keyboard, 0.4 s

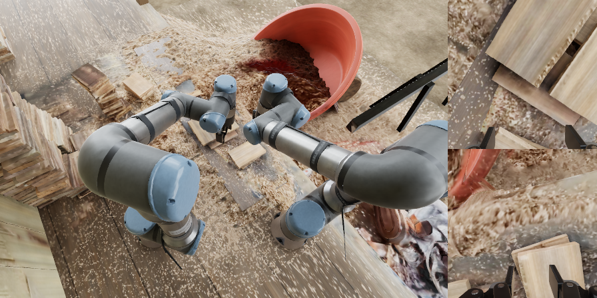R 174 894 574, -4 100 -1, 36 1 -93, 41. L 27 896 563, 3 100 -2, 40 0 91, 78. Camera 984, 2 88 48, 100 -2 0

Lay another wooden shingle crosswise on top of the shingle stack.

R> d5 s7 q3 L> d6 s15 q3
